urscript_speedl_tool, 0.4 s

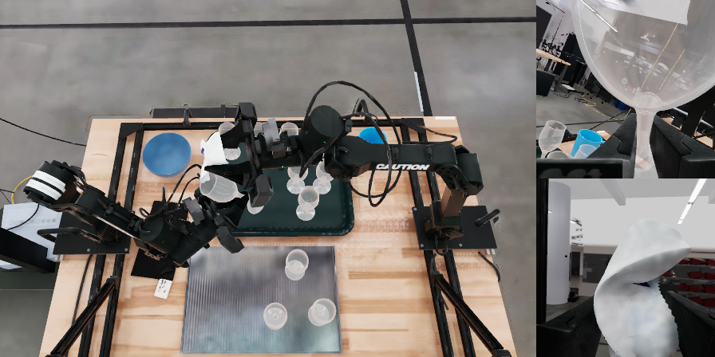R -105 537 289, -94 -26 -20, -20 -4 98, 39. L -62 737 297, 78 -23 58, 46 -41 -78, 8. Camera 1047, -1 91 42, 100 1 0

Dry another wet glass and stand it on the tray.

speedl(in_tool([-0.052, 0.001, -0.007, 0.00, 0.00, 0.00]), a=5) # right
rq_move(143) # right
speedl(in_tool([0.000, 0.000, 0.000, 0.00, 0.00, 0.00]), a=5) # left
rq_move(255) # left
